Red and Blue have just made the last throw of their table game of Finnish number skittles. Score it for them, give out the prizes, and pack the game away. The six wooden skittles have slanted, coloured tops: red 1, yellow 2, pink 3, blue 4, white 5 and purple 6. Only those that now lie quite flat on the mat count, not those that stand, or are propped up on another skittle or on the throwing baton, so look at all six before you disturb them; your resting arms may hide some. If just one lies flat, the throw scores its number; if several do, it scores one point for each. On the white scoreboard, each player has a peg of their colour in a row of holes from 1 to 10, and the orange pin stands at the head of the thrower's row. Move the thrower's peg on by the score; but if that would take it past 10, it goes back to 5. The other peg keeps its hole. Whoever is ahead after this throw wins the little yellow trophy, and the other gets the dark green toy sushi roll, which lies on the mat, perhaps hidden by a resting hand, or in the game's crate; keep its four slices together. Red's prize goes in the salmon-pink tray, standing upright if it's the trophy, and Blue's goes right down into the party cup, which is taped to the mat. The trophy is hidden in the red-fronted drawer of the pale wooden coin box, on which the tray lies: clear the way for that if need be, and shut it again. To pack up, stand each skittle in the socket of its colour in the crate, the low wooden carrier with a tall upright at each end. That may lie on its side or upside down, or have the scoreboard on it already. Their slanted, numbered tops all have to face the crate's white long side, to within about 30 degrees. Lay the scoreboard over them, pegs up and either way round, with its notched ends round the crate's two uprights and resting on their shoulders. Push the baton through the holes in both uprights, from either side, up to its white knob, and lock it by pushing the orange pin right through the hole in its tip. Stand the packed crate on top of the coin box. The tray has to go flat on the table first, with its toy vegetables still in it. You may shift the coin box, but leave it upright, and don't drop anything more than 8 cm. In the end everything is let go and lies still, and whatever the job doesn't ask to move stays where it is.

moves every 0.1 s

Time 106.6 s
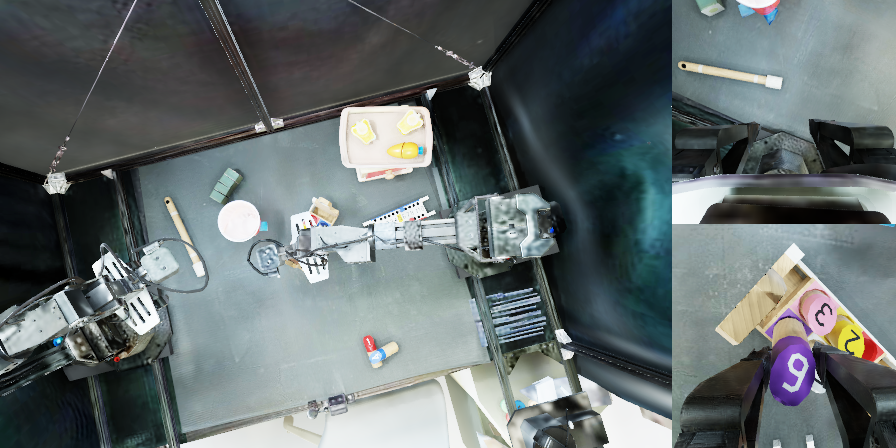C584 R481725256478597494472500596024 L410688237508600506438500579046

R502516503
R502510503
R503506503
R503505503
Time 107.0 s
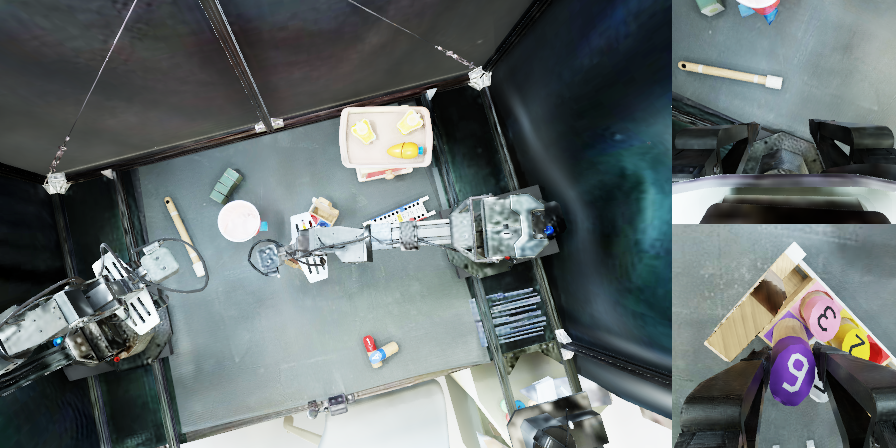C584 R481727257479598494472500596024 L410688237508600506438500579046

R503504503
R503504503
R502503503
R501502502
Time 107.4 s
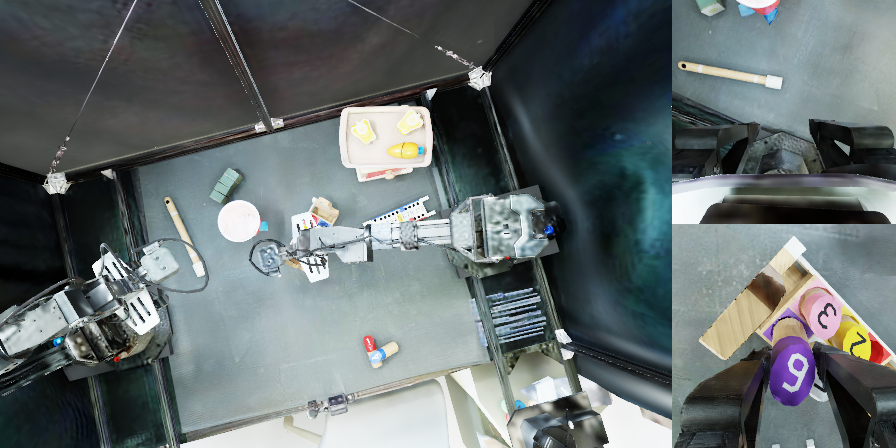C584 R482728257479598494472500596024 L410688237508600506438500579046

hold
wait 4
R500501500
R501502500500500499490
R502504499
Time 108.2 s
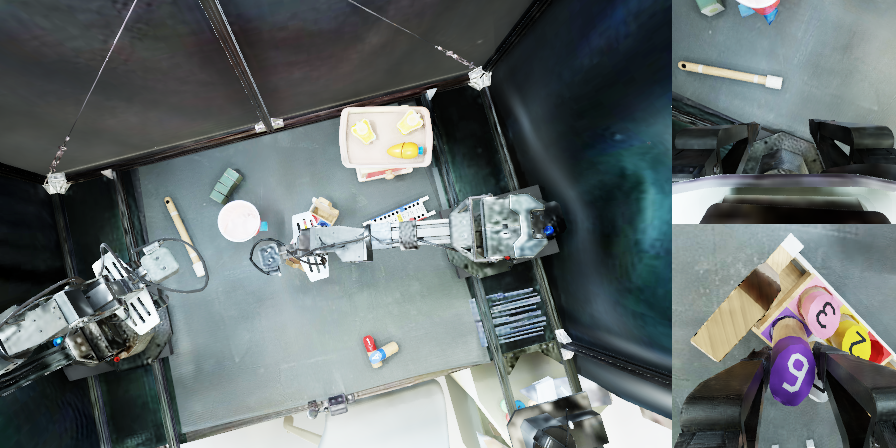C584 R482729257480598495473500596024 L410688237508600506438500579046

R501504499
R500504500
R500504500
R500505499500500499490
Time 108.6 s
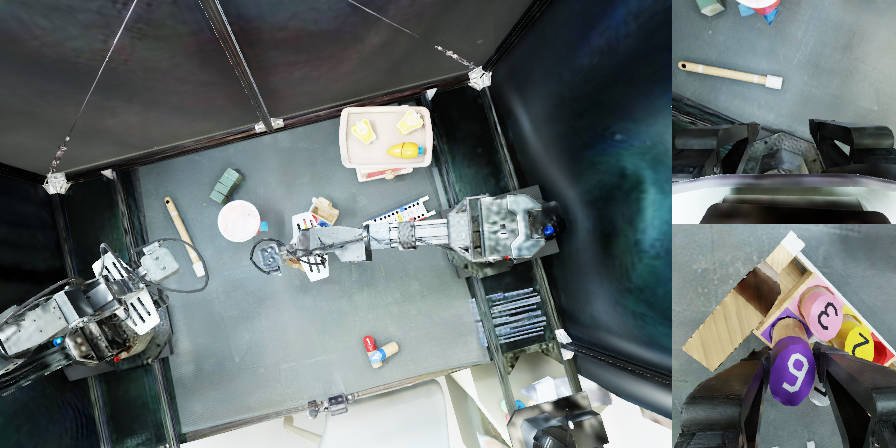C584 R482730257480598495473500596024 L410688237508600506438500579046

R500504500
R500506499500499498490
R499507499
R499506499
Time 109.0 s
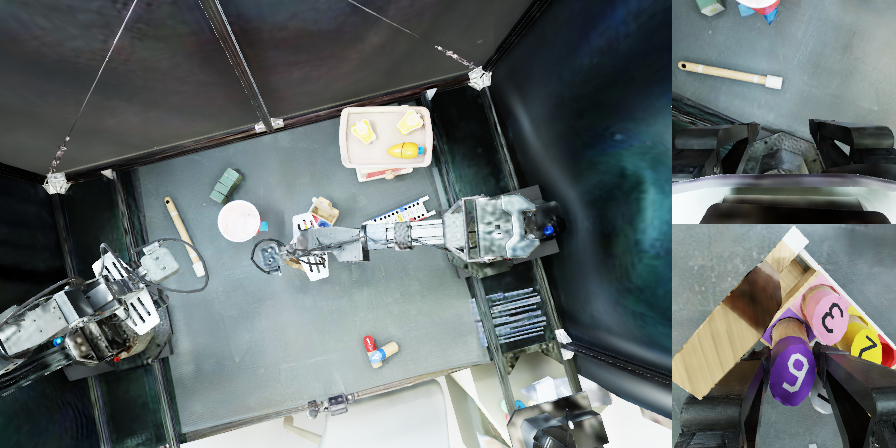C584 R483733257483598495473501596024 L410688237508600506438500579046

R498506499
R498506499500500499490
R498506500
R498503500
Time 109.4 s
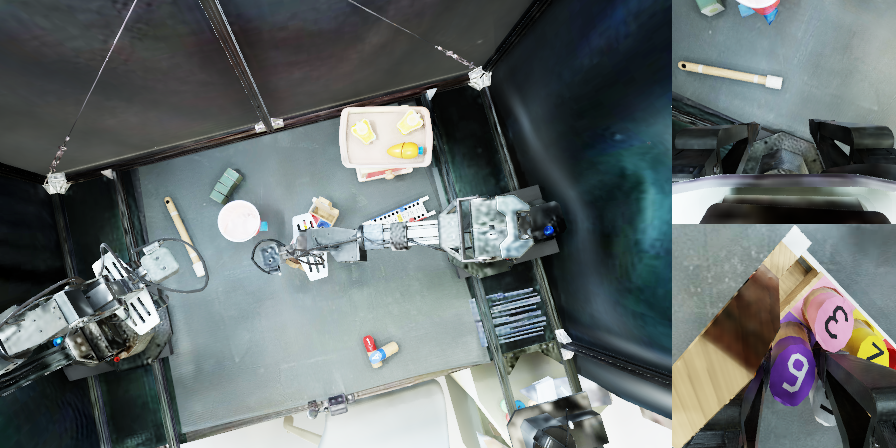C584 R483735257484599495473501596024 L410688237508600506438500579046

R498500499
R497499499
R497498499
R497498500
R497497499
R497497499
R497498500
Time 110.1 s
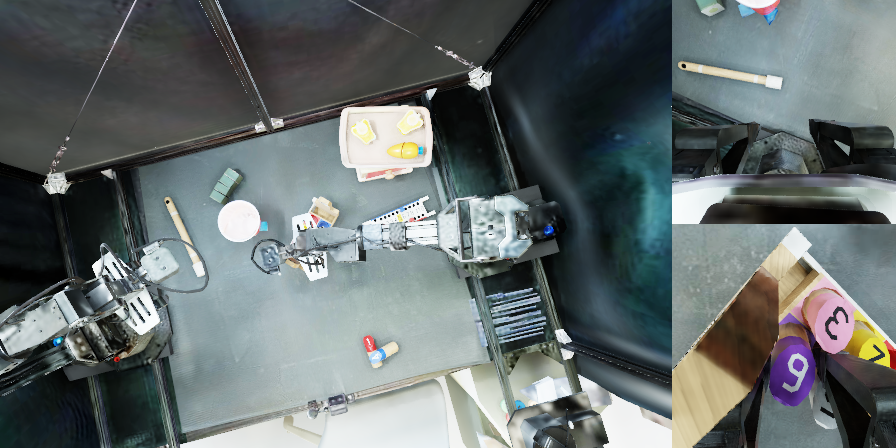C584 R483736257484599495473501596024 L410688237508600506438500579046

R498499499
R498498500
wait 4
R500500499500500500514
R500500500500500500505
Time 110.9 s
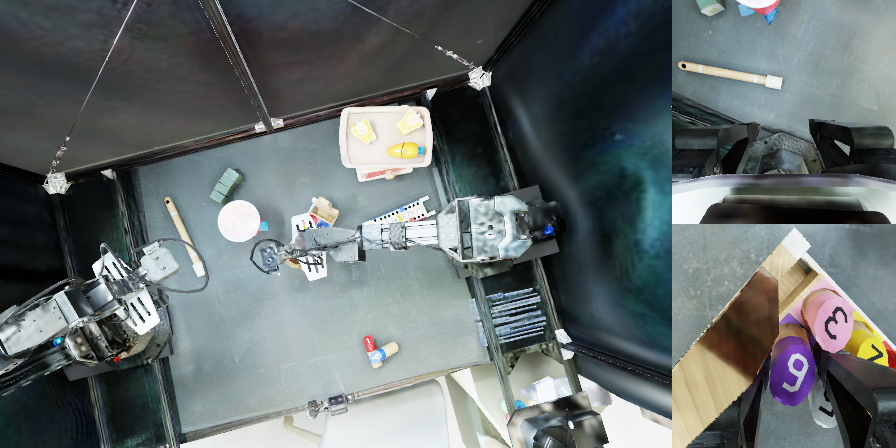C584 R482735257484599495473501596029 L410688237508600506438500579046

hold
hold
hold
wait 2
R502493501
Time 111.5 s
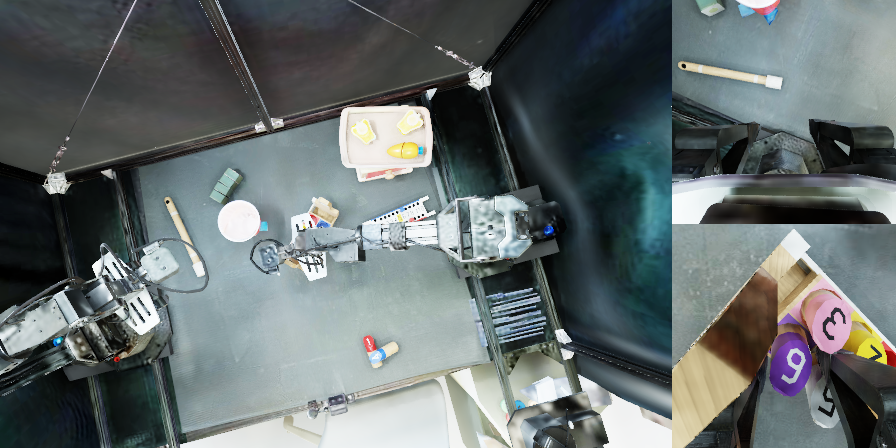C584 R482735257484599495473501596029 L410688237508600506438500579046

R503485501500500501500
R504478501
R504473501500500503500
R504473502500500503500
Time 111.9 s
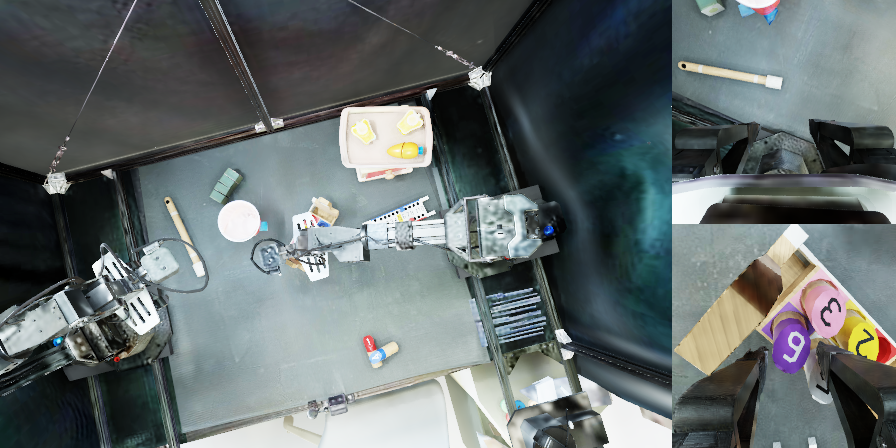C584 R483730257483598495473500596029 L410688237508600506438500579046

R504473502500501503500
R510475497
R513475492500500501500
R523480475500498499500
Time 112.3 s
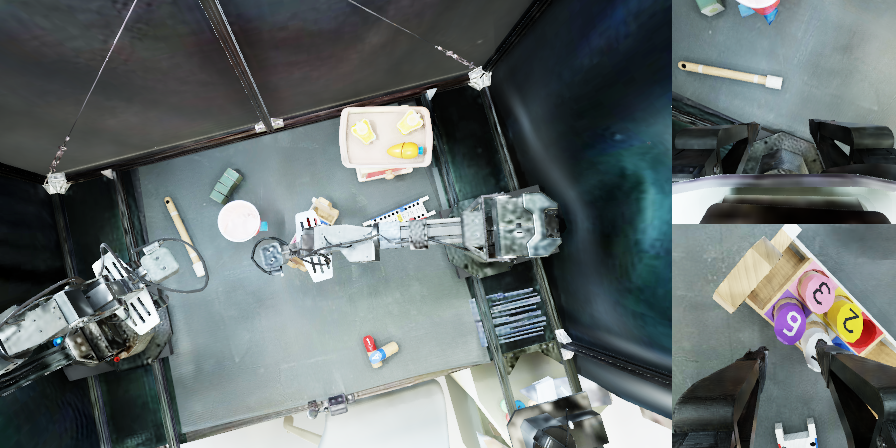C584 R485721257480598495474500596029 L410688237508600506438500579046

R534487459500497498500
R543494443500496497500
R548497436500496497500
R550502434500497496500
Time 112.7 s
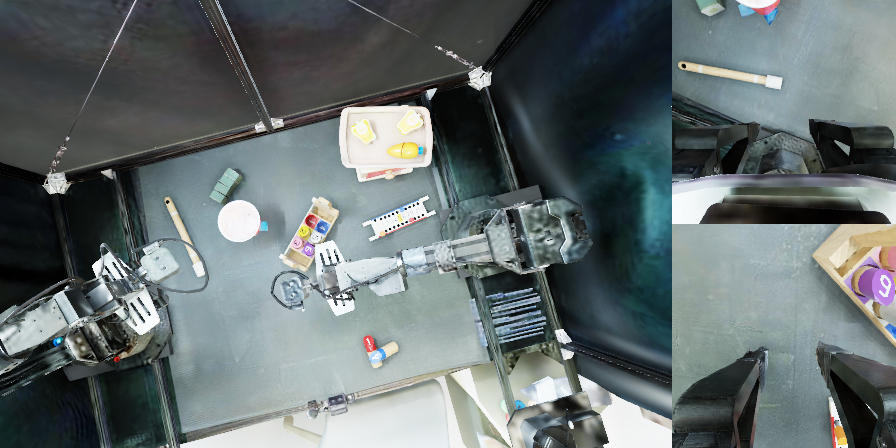C584 R498719238483598494471501596029 L410688237508600506438500579046

R551504435500497496500
R550507436501497496500
R549508437501496497500
R549512438501496497500
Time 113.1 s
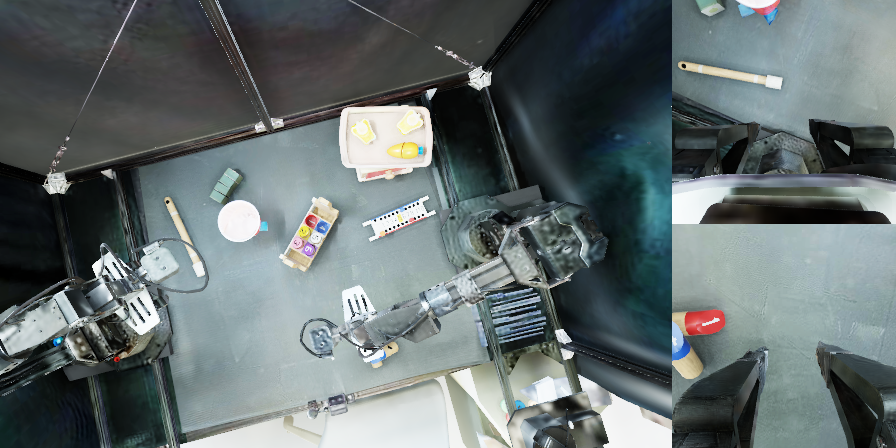C584 R514720215486599493469503595029 L410688237508600506438500579046

R548513439501496497500
R543517446501496496500
R537521453502497496500
R525521467501498497500
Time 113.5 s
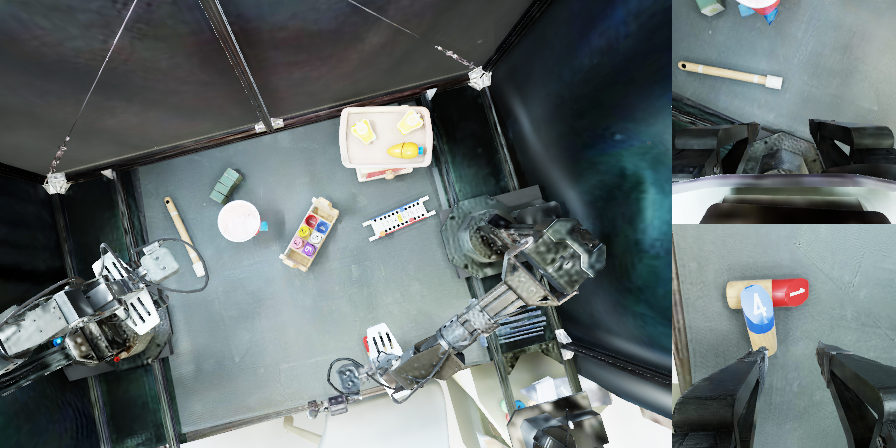C584 R528725197490599493466503594029 L410688237508600506438500579046

R516520476
R508513488
R504507495
R503504499
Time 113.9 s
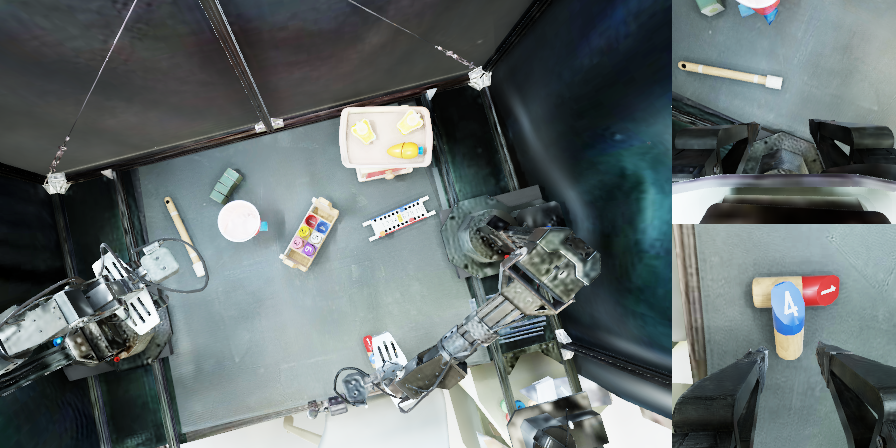C584 R530729192491599493466504594029 L410688237508600506438500579046

R503503500
R502503500
R501502500
hold
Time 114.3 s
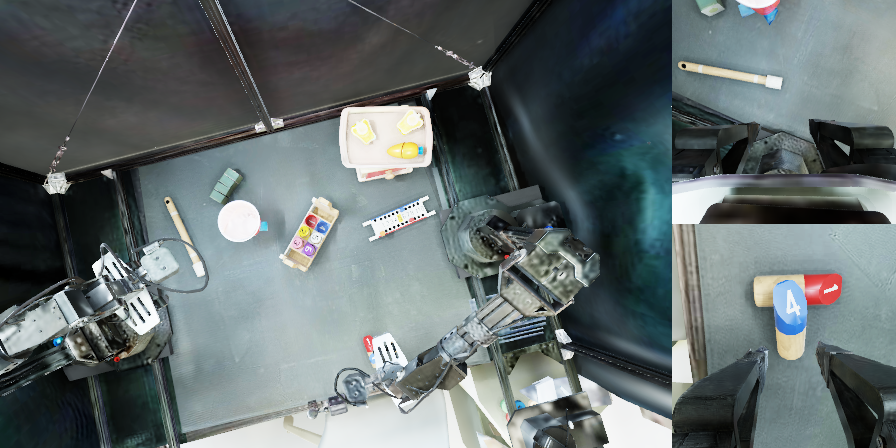C584 R531729192491599493466504594029 L410688237508600506438500579046

hold
hold
R500510500502499500517
R500520500503499499517
R500528500503499499510
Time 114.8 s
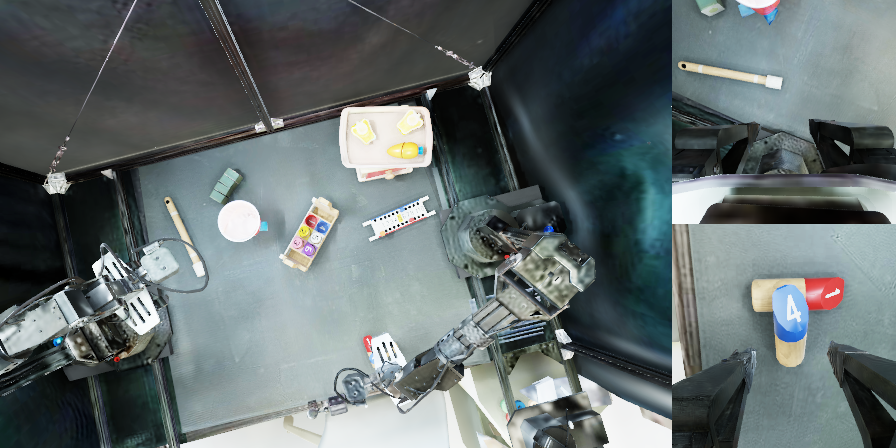C584 R530733192492600495465502594045 L410688237508600506438500579046

R500530500503500498500
R500527502503500498500
R501524503503500497500
R502515502
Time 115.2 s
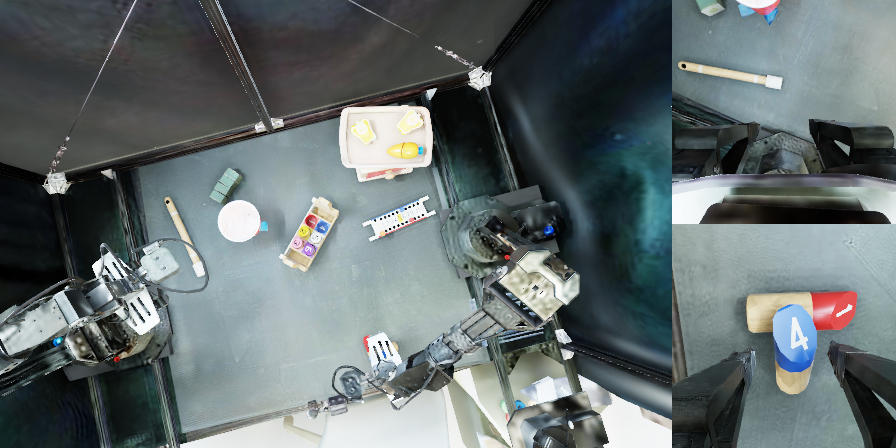C584 R530741191494600498465500594046 L410688237508600506438500579046

R501507502
R501502502
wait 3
R501501502
R500501502
hold
hold
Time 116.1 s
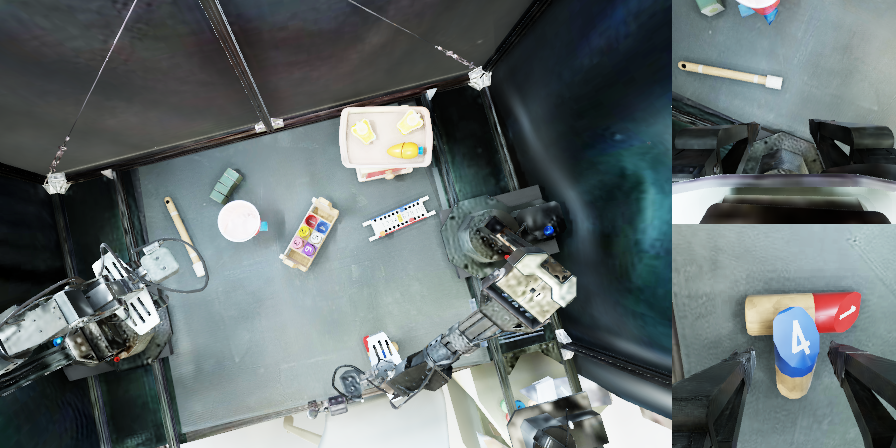C584 R530743192495600498465500594046 L410688237508600506438500579046

R501500501500500500460
R500500501500500500460
R500500500500500500468
R499499500500500501476
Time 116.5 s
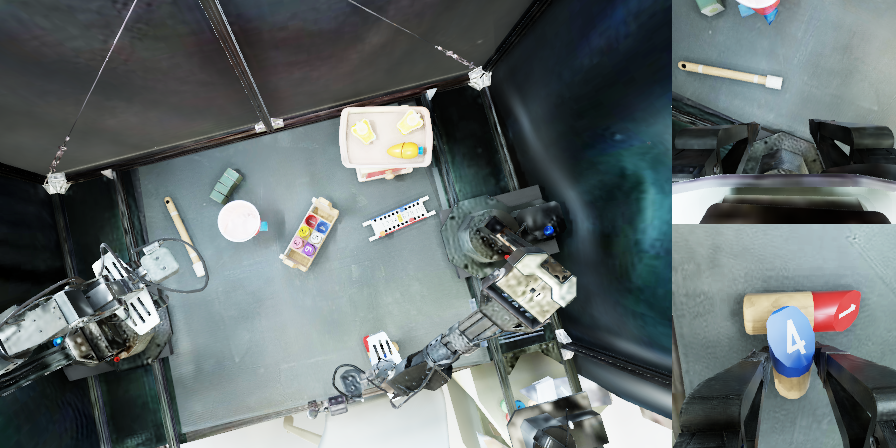C584 R530743192495600498465500594025 L410688237508600506438500579046

R499499500500500501476
R500500500500500500476
R499488500
R499475499
R498465499500502503490
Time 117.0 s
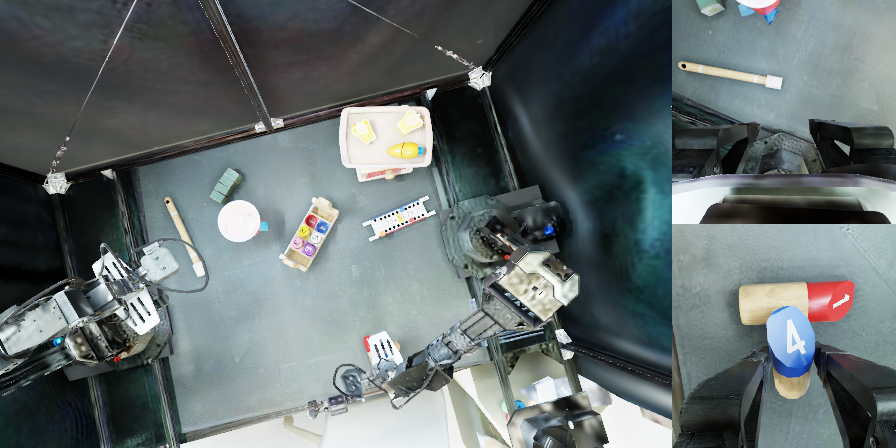C584 R531740193496600500465498594025 L410688237508600506438500579046

R495459496499504507490
R490464503500511516490
R488470508501516523490
R485479517503519529490
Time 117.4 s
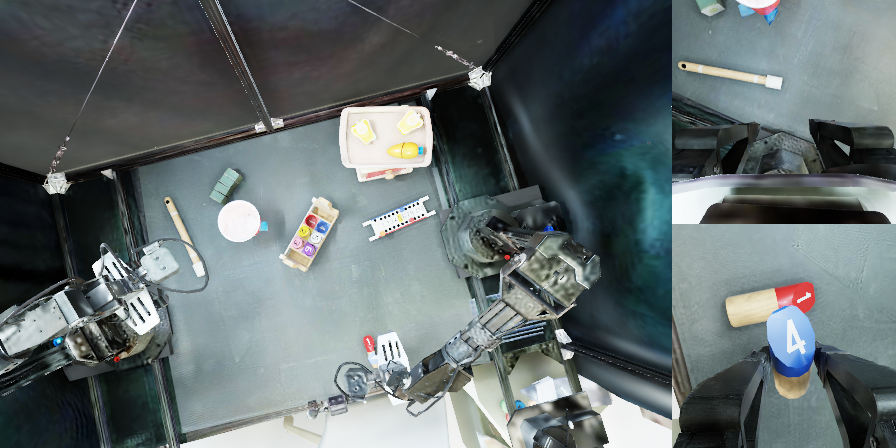C584 R528730196477597505483492598025 L410688237508600506438500579046

R484485523504521531490
R481489527505521532490
R479492529506521532490
R479496531506521532490
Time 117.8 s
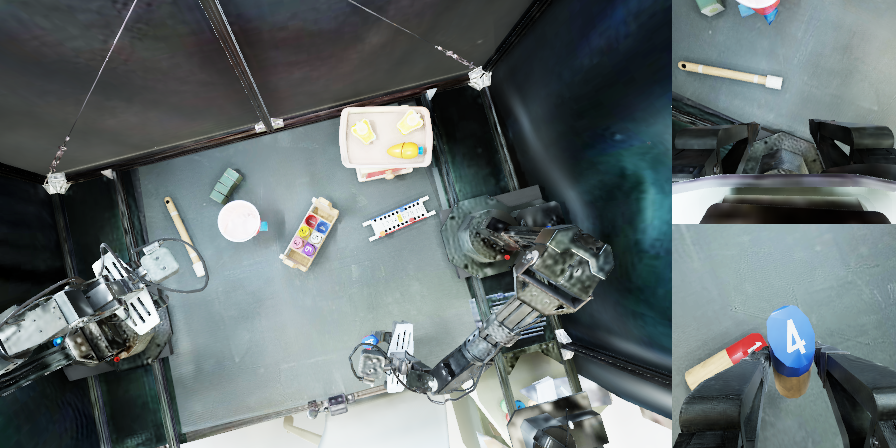C584 R521728205447582521518487597025 L410688237508600506438500579046

R480499531507522532490
R482505530508521531490
R483509528508521530490
R487511523508518526490
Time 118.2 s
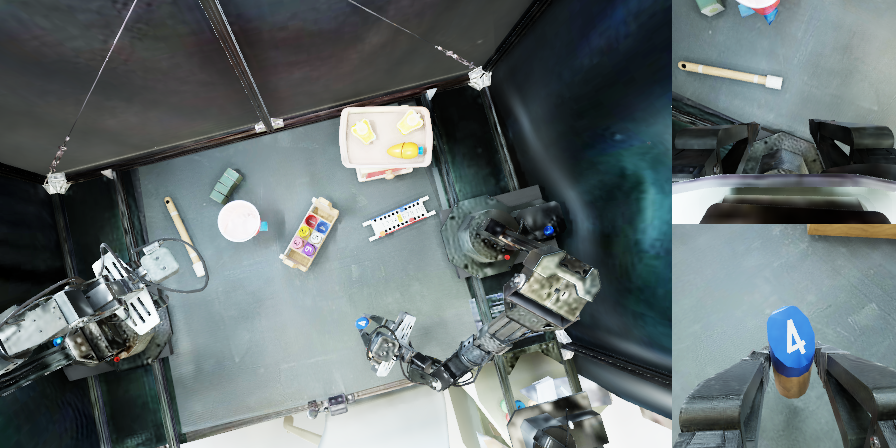C584 R515730216431558543550494587025 L410688237508600506438500579046

R490511518507515522490
R494509509506510516490
R496507503504507512490
R497503498502504507490
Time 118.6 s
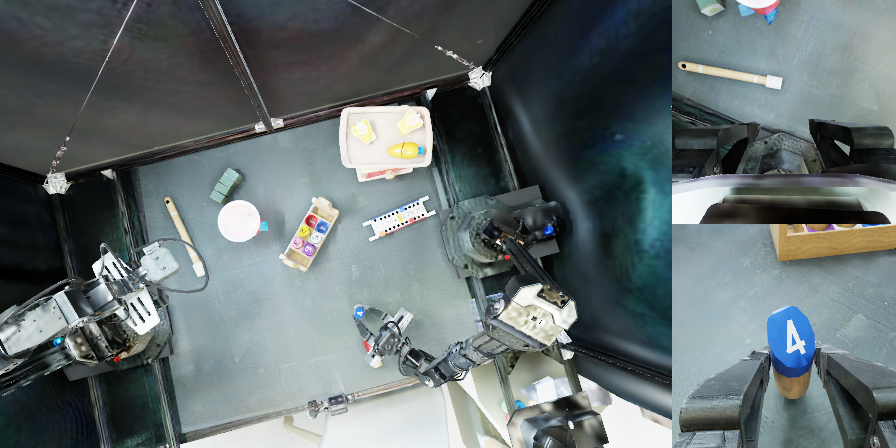C584 R514734220429543556561499579025 L410688237508600506438500579046

R498500498501501504490
R499498497
R499497497
R499498497
R499498497
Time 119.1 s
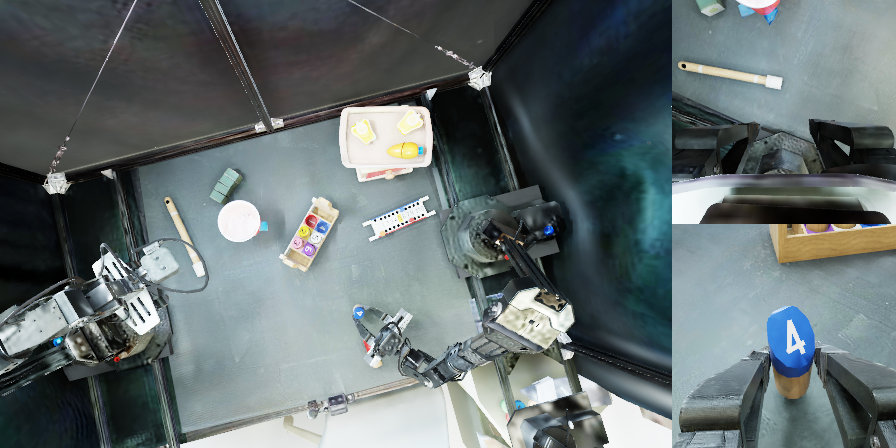C584 R513734220428542556562500579025 L410688237508600506438500579046

R500498498
R500498499
hold
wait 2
R500503500
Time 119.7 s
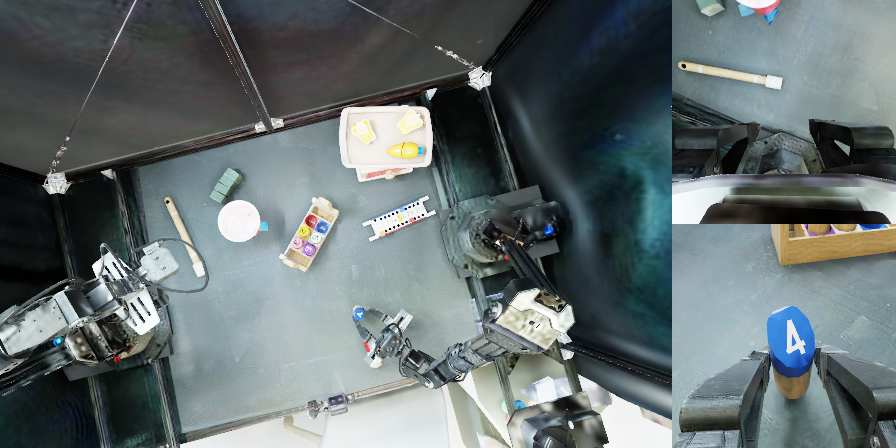C584 R513734220428541556561500579025 L410688237508600506438500579046

R500506500
R500508500498500500490
R500509501
R500510501
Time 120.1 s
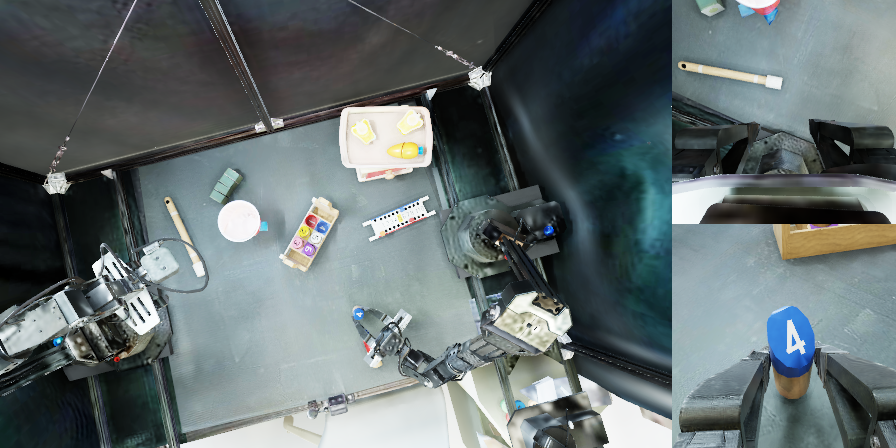C584 R513736219428541555562502579025 L410688237508600506438500579046

R501510502499500500490
R501510503
R501507504
R501504504
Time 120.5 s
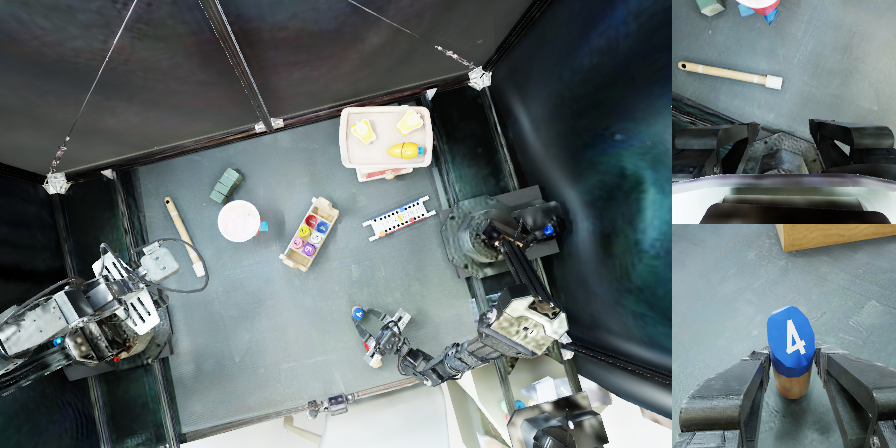C584 R513738219427541555562504579025 L410688237508600506438500579046

R501503504
R502503504
R501502504
R501502504
R501502504
R501501503
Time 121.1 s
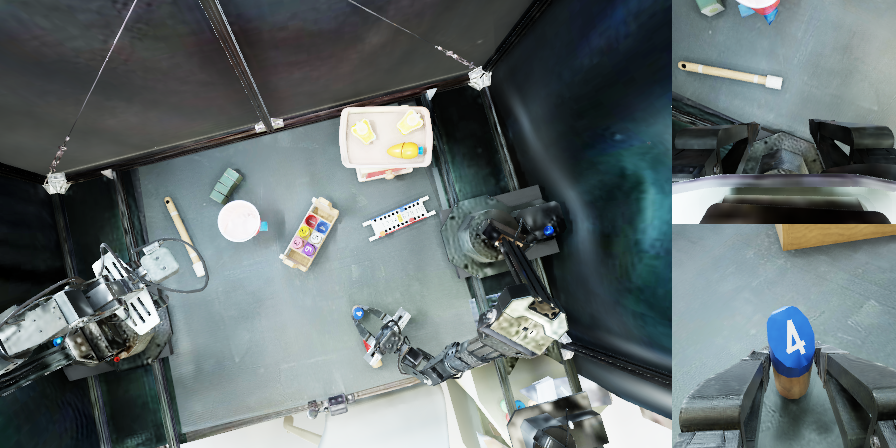C584 R513739219427541555561503579025 L410688237508600506438500579046

R501501502
hold
hold
R500500500
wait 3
R500500500500500500522
R500500500500500500522
R500500500500500500518
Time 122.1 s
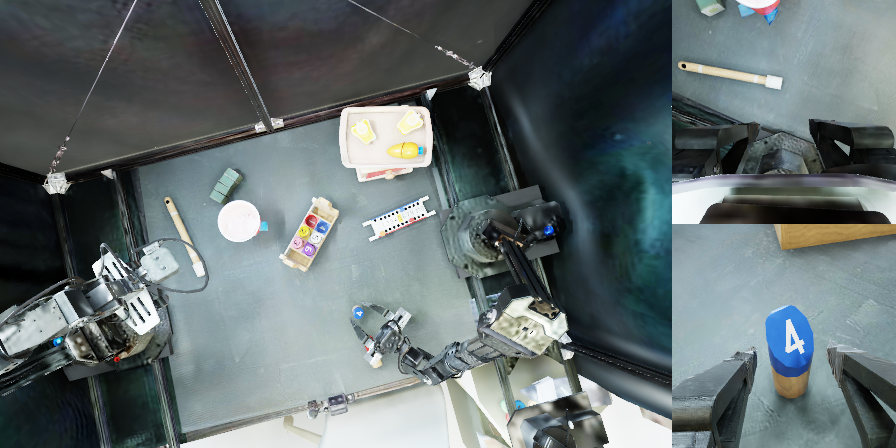C584 R513739219428542555561503579044 L410688237508600506438500579046

hold
hold
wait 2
R508495494500499501500
R516490488500498501500
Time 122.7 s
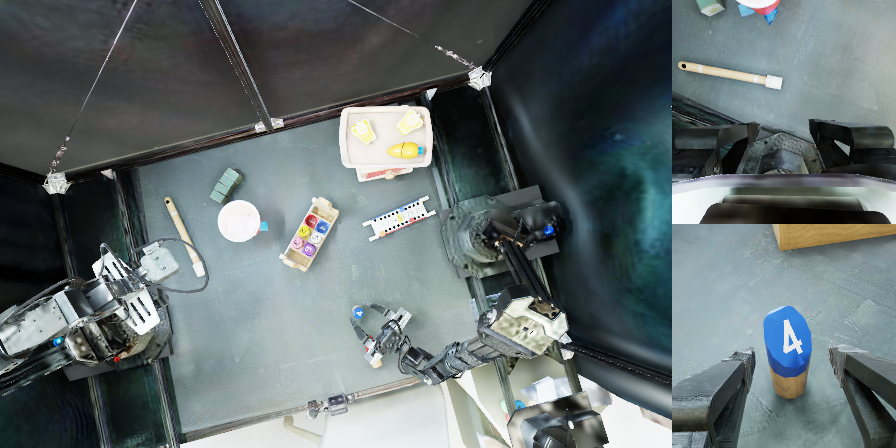C584 R514739219428541555562503579045 L410688237508600506438500579046

R523486481499496502500
R526483477498495502500
R521482480492498495500
R517481485485501488500
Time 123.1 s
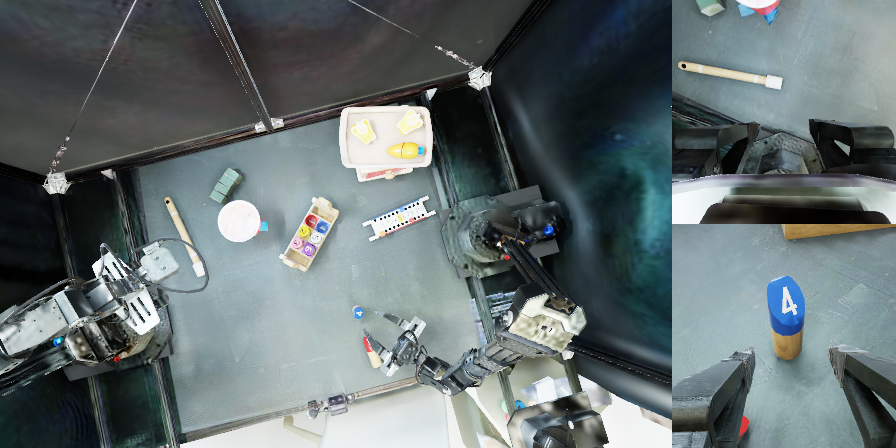C584 R522734213427545551559504581045 L410688237508600506438500579046

R505478495476504479500
R495477502469506472500
R485476510464509468500
R480476512462509467500
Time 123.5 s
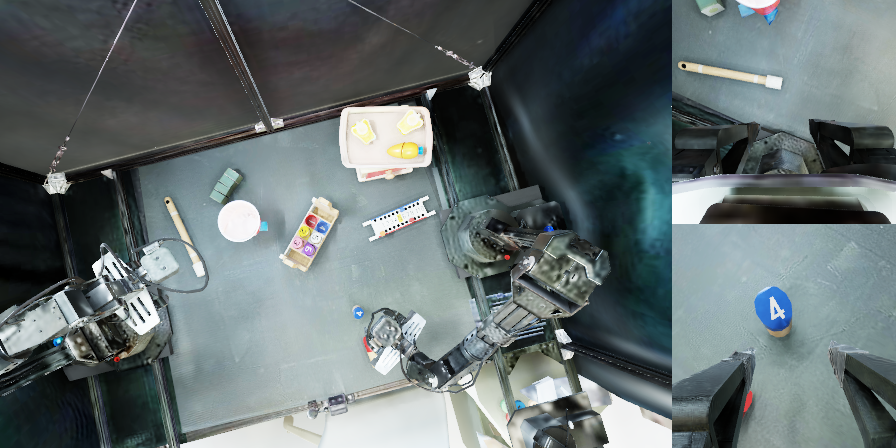C584 R522729216454582534566505575045 L410688237508600506438500579046

R477478510461510468500
R476481508461510469500
R478487504466510474500
R481492500470509477500
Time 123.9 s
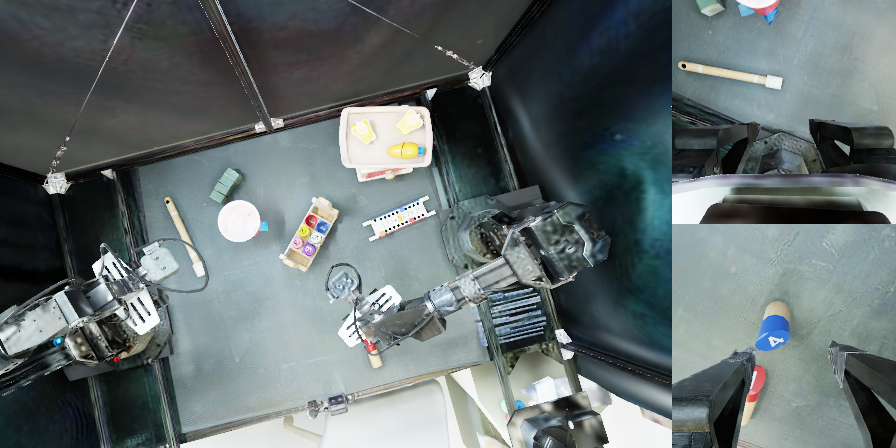C584 R516725222492600500576506565045 L410688237508600506438500579046

R488499494478506483500
R491503492483504488500
R493501491490502495500
R493497492495501500500
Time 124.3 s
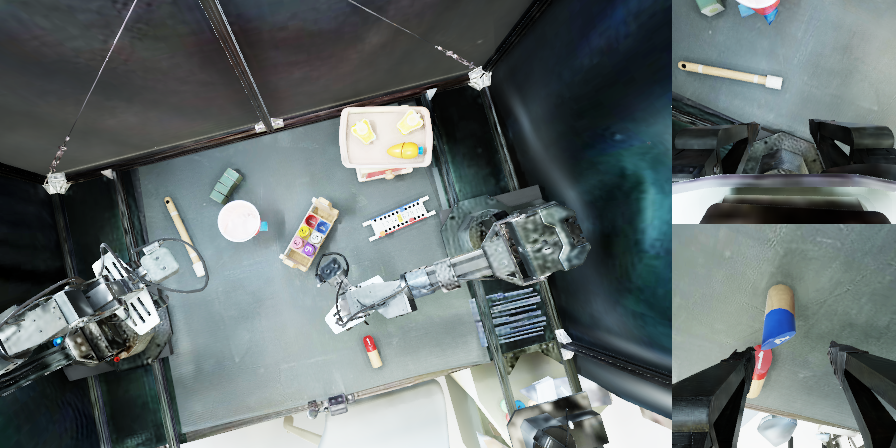C584 R515727222507599484579504561045 L410688237508600506438500579046

R493495493497500502500
R493495494498500502500
R493495494498500502500
R493495495
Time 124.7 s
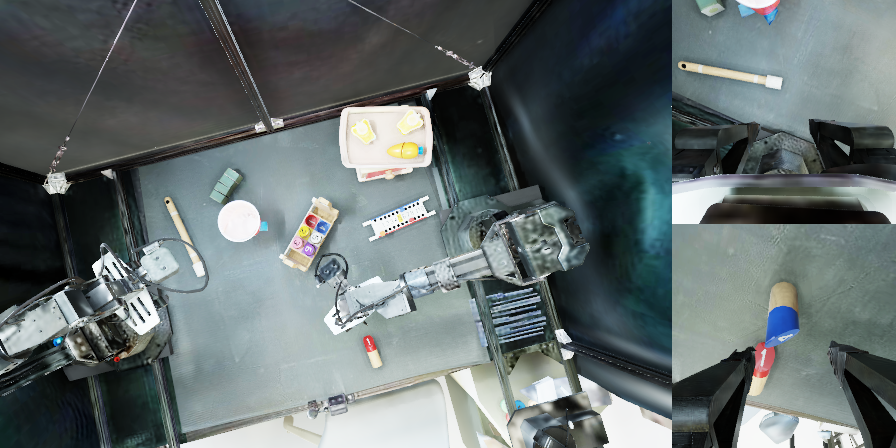C584 R514726221507598483579505561045 L410688237508600506438500579046

R495496496
R497498497
R498499498
hold
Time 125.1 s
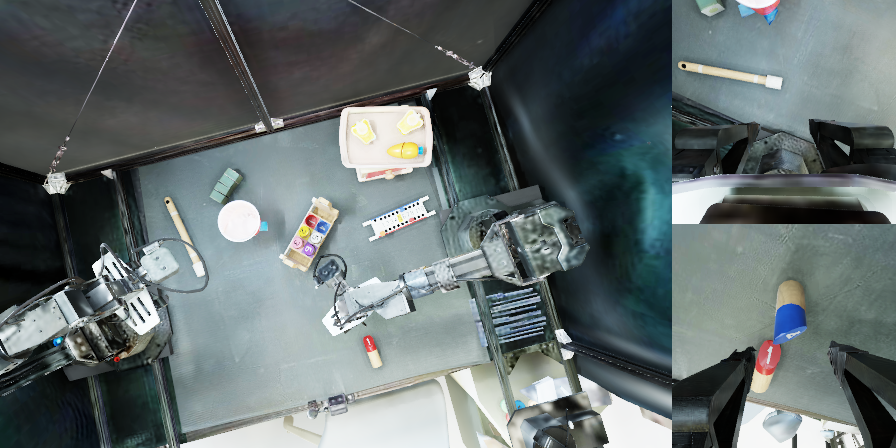C584 R513725220506598482579506561045 L410688237508600506438500579046

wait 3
R502510498500500499500
R504520495500499497500
R505528495501499496500
R508532494501498495500
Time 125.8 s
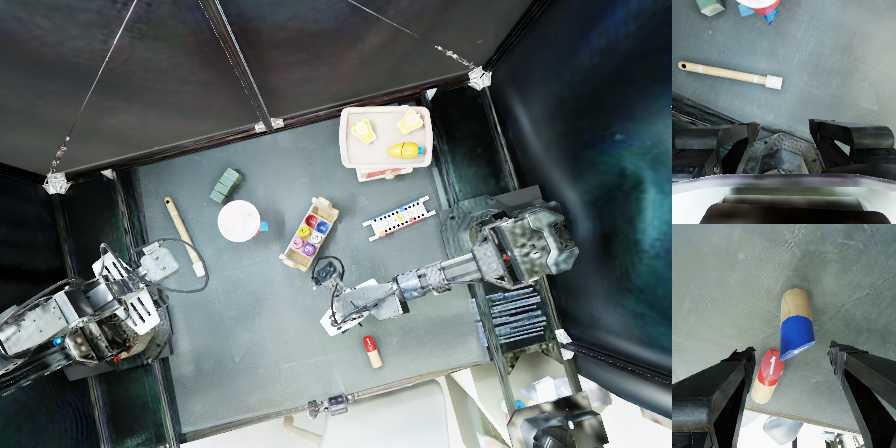C584 R512731219508598482579505561045 L410688237508600506438500579046

R510529495501498495500
R509525496501499495500
R508516498501499496500
R507509499
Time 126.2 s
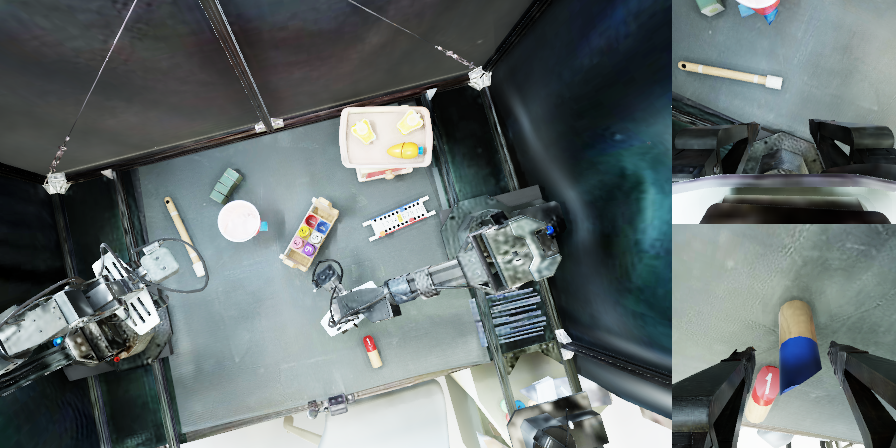C584 R513738218512598483579501562045 L410688237508600506438500579046

R506504500
R506502500
R505502500
R505502500
R505502500
